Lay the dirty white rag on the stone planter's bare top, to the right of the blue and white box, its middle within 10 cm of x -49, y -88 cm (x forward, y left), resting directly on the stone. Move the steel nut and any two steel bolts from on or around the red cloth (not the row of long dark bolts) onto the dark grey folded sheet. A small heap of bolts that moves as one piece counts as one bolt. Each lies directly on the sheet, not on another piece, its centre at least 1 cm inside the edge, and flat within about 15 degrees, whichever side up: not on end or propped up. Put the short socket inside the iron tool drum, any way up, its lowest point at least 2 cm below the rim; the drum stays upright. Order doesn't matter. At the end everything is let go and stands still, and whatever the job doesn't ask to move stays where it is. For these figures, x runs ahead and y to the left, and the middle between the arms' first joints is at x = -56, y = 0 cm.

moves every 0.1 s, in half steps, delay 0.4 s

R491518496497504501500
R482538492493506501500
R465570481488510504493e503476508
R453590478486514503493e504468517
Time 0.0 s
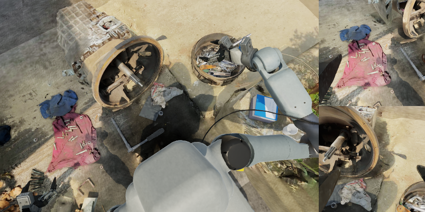C574 R552729388433556549559501580101e644694271 L380732241486558581599502515102e458701123

R445614466482514501489
R443616466481516503492
R443618466479516504490
R441612469481516505493e487474579
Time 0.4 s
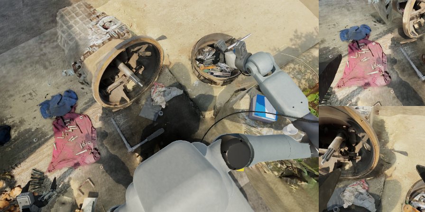C574 R547740387437558551566507574097e644692273 L380732241486558581599502515102e458701123

R443614474481516503490e476468600
R448620474480516502493
R454622481480512496490
R458622487483508489493
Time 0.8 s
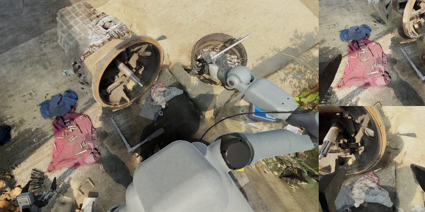C574 R536763382441562552575519563085e642687286 L380732241486558581599502515102e458701123

R462622493485500479490
R464628492484492470493
R464624503486490466490
R462620508486490466493
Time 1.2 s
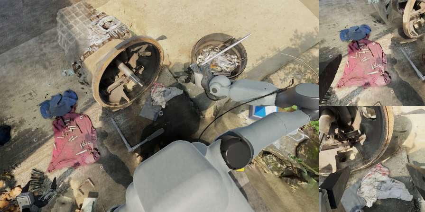C574 R524786379446569549581527552075e628680312 L380732241486558581599502515102e458701123

R462616514487490469490
R463616517486490470493
R466612519488492471491
R467606521490492472494
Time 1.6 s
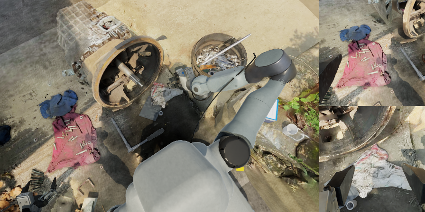C574 R516811378461585537583515554064e600677339 L380732241486558581599502515102e458701123

R475580518493494480494
R484554517495498487500
R495526511499500493500e451508503
R497508507e471496503
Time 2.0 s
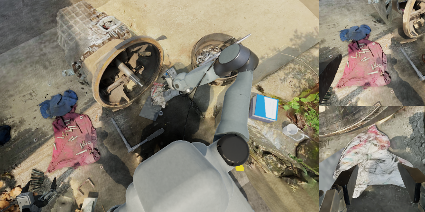C574 R508834379478594525580503560054e575685349 L380732241486558581599502515102e458701123

R502500505
R503500503
hold
hold
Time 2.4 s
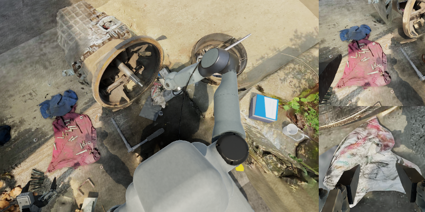C574 R505841380483596523580500560051e563691350 L380732241486558581599502515102e458701123

R497520503
R496544505
R497560501
R497562503e452542491
R498550506e451532493
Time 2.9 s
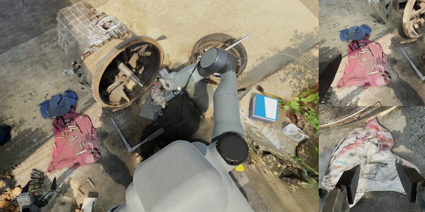C574 R505842381483596523580499560051e560692350 L380732241486558581599502515102e458701123

R503540508
R508526508
R502518501
R502510501498500499460e477502497
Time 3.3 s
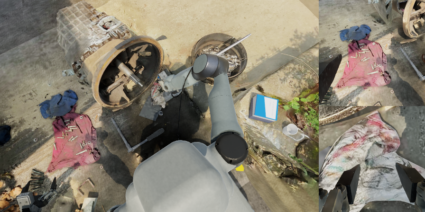C574 R504854381482596523580500561051e555699349 L380732241486558581599502515102e458701123

R503506499498500499460e479498498
R509502504502500496460
R510502502501500498478
R504502500500500500492
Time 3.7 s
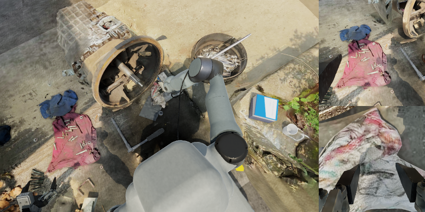C574 R503857381482596522580501560041e551702348 L380732241486558581599502515102e458701123

R502502501500500500492
R503502499500500500492
hold
hold
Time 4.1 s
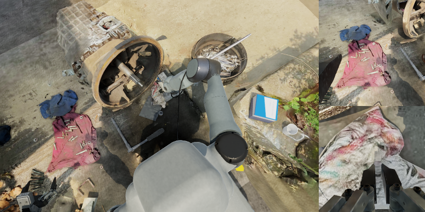C574 R504857382483596522580500560009e549702348 L380732241486558581599502515102e458701123

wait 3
R506478496500500494492
R511456494503502488492
R509416489504504480492
R512390481503504473492e480396511
R511372479503502471492e484390508
R517368481504500469492
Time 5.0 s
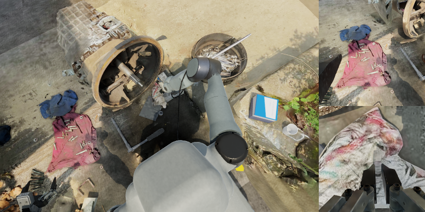C574 R506854382488596524580496560009e548696349 L380732241486558581599502515102e458701123

R527372481504502469492
R534374486504502469492
R549380492505504476492e549434497
R557384498506506485492e583442498
